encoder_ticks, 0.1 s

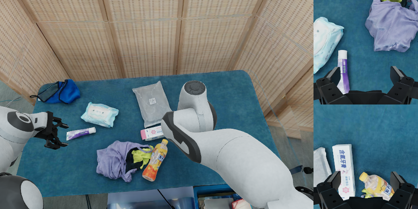R joints 6 -13 4 -148 2 135 47, 421 -176 209, 0 1 -100, -99 -12 0, 79. L joints -3 -3 31 -139 -31 123 87, 424 376 194, 8 -47 -88, -99 -11 -3, 80. Camera 50 -39 1086, 50 -2 -87, -6 -100 -2
2115,1897,2094,361,2067,3587,2580,79,2018,2019,2399,463,1699,3449,3041,80

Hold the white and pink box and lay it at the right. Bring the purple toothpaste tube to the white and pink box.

2119,1958,2107,389,2060,3621,2594,79,2041,2133,2417,539,1598,3384,3139,80
